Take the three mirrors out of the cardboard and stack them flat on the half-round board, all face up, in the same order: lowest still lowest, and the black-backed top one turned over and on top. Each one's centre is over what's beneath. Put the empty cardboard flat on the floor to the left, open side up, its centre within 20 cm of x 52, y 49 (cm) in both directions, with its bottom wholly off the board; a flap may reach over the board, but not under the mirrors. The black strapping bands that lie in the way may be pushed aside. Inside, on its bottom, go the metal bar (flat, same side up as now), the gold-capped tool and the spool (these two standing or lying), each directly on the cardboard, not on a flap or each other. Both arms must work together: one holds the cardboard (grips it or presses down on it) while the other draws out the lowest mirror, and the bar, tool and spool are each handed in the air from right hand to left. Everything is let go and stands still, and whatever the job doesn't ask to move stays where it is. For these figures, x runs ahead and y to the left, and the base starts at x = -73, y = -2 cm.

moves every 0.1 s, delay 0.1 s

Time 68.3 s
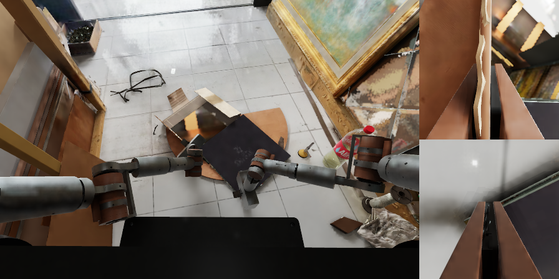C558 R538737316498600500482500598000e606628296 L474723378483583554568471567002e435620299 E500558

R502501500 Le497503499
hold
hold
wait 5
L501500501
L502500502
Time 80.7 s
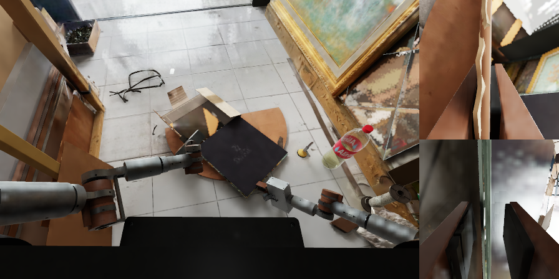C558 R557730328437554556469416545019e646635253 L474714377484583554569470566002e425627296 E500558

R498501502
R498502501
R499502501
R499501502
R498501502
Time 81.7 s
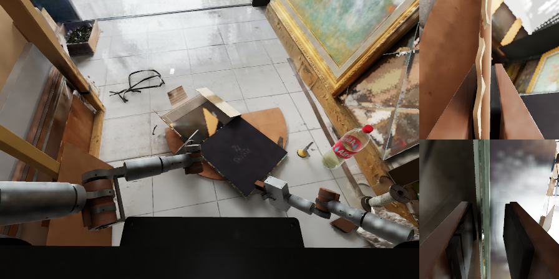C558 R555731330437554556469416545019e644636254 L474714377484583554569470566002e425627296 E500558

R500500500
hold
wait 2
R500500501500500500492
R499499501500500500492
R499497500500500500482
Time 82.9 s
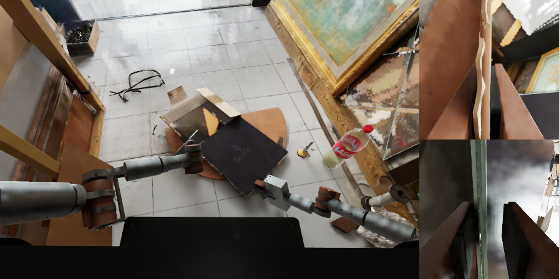C558 R555729330437554556468417545017e646635255 L474714377484583554569470566002e425627297 E500558

R498498501
hold
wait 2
R499499502
R497499503
R494499505
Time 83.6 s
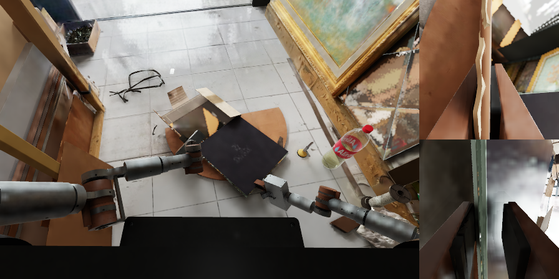C558 R555728330437555556468417545017e646635256 L474714377484583554569470566002e425627297 E500558

R493499508
R491499509
R491499509
R490499510
R489499511
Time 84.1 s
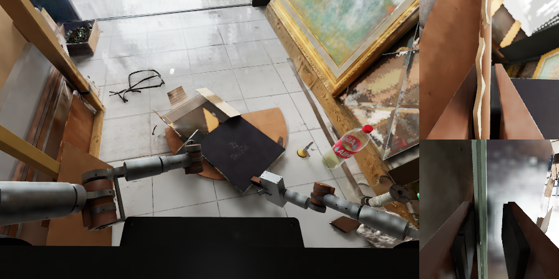C558 R551728334437555556468417546016e644635261 L474714377484583554569470566002e425627297 E500558

R487499513
R486499514
R486499515
R485499514
R485499514
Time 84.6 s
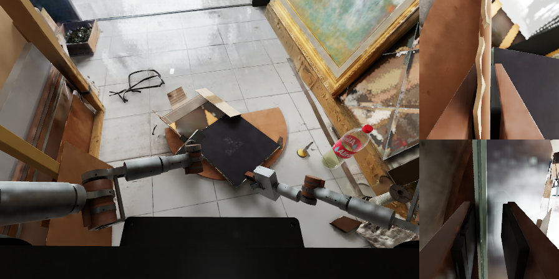C558 R544728341437555556469417546016e638636267 L474714377485583554568469566002e425627297 E500558

R486499514
R486499515
R486498515
R485498515501501500490
R486499514
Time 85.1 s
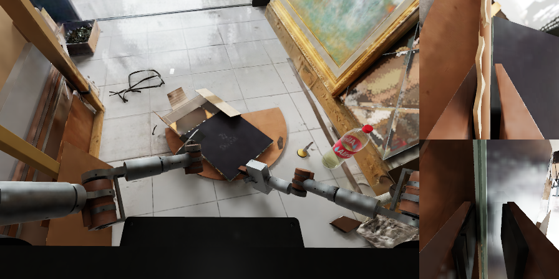C558 R537728348438554556469417546015e631636275 L474714378485583554568469566003e425627297 E500558

R486500514
R486499515
R486499514
R485499514
R486499514
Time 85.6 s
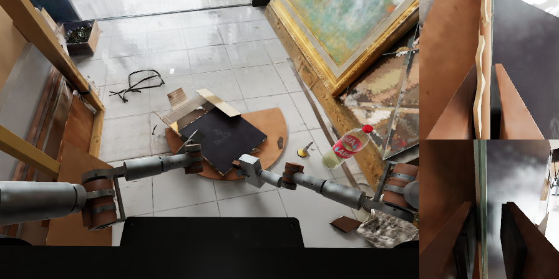C558 R529727356438554557469417546015e622635280 L474714378485583554568469567003e425627297 E500558

R487499513
R489499512
R489499511
R490499510
R491500509
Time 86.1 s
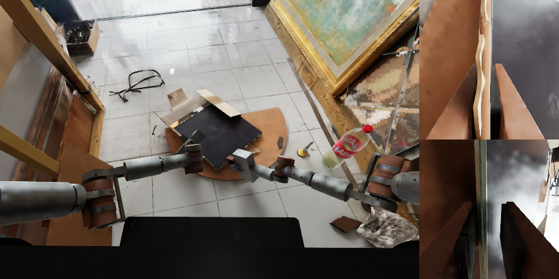C558 R523727362438554557469417546014e614634286 L474714378484583554568469567003e425627297 E500558

R493500506
R496500504
R499500502
hold
hold
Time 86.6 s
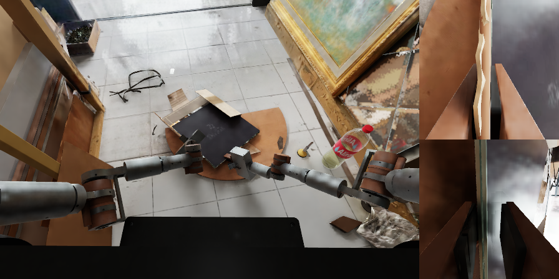C558 R521727364438554557470417546014e610633288 L474714377484583554568469567003e425627297 E500558

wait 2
R500501500
R500502500500500500514
R500502500
hold
R500502499
R505502495
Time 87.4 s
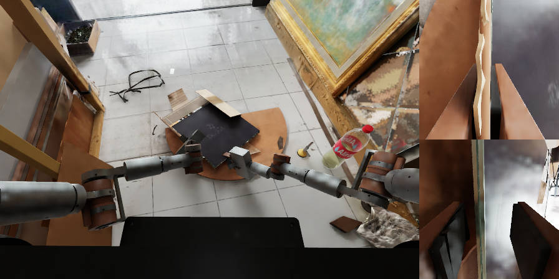C558 R520727365437554557470416546028e610633288 L474714377484583554568469567003e425627297 E500558

R509502491
R509502491
R509502491
R505501495
R502502498
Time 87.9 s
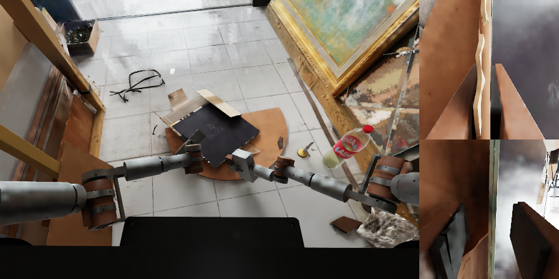C558 R523727361437553557470416545028e614634285 L474714377484583554568469566003e425627297 E500558

hold
hold
hold
R500500500500500500492
R500500500500500500492
R500500500500500500486
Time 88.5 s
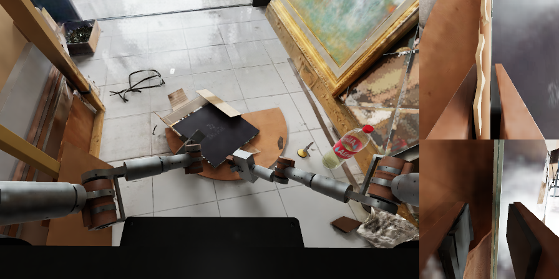C558 R523727361437553557470416545022e614634285 L474714377484583554568469566003e425627297 E500558

R500499500500500500488
R500499500500500500486
R500499500500500500489
R498500502
R496500504
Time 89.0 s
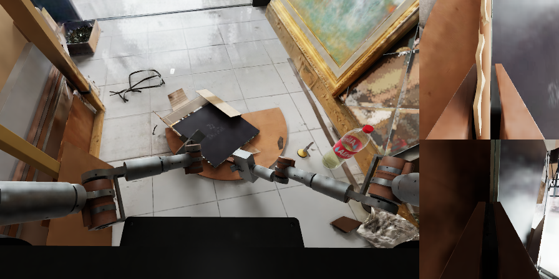C558 R524727361437553557470416545000e614634285 L474714377484583554568469566003e425627297 E500558

R496500506
R493499507
R492500508
R492499508
R495499506
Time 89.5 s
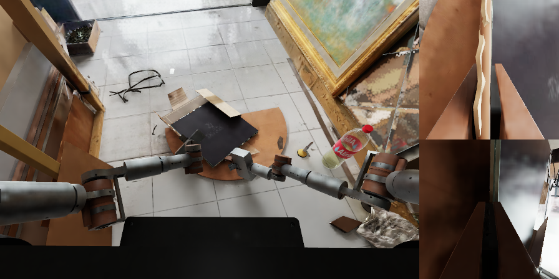C558 R521728364438554557469417546000e610633287 L474714378484582554569470566003e425627297 E500558

R497499503
R499499500
R502498499
R503497499500500500514
R503497499500500500508
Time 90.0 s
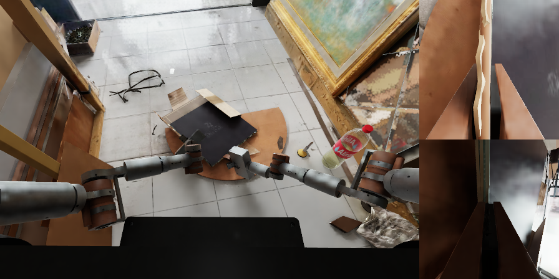C558 R519726365437553557470416545004e609633288 L474714377484583554569470566003e425627297 E500558

R502498500501500500508
R501499501501499500509
R501499500500499500508
R501499500500500500505
hold
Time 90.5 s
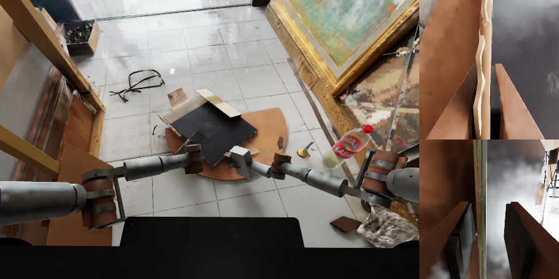C558 R520725365437553557469416545020e611633288 L474714377484583554569470566003e425627297 E500558

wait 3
R500501500
R499502500
hold
R500502500
R499502501
